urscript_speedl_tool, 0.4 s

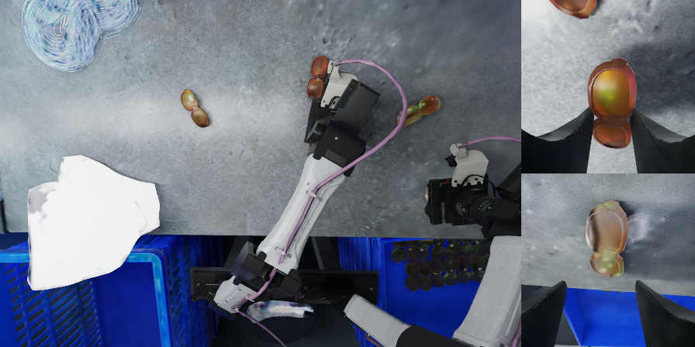R 385 701 -198, -1 100 -1, 99 1 13, 67. L 93 724 -21, 1 98 21, 99 3 -16, 34. Camera 761, -7 98 -17, 100 7 0

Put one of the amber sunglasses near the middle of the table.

speedl(in_tool([0.000, 0.000, 0.000, 0.00, 0.00, 0.00]), a=5) # right
rq_move(63) # right
speedl(in_tool([-0.002, -0.001, 0.001, 0.01, -0.01, 0.00]), a=5) # left
rq_move(255) # left
